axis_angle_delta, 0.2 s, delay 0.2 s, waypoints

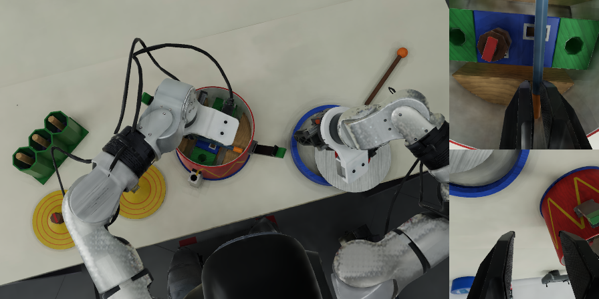R 257 -159 145, 30 29 -91, -36 92 18, 36. L 309 36 98, -5 -6 -100, -85 53 1, 6. Camera 86 30 932, 21 -5 -98, -24 -97 0

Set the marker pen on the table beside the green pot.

right position: 0.0 0.0 0.0; rotation: -0.58 -0.76 -0.31 0.5; gripper: 3.6
left position: 0.1 -0.2 5.2; rotation: -0.96 -0.26 -0.12 0.4; gripper: 0.0
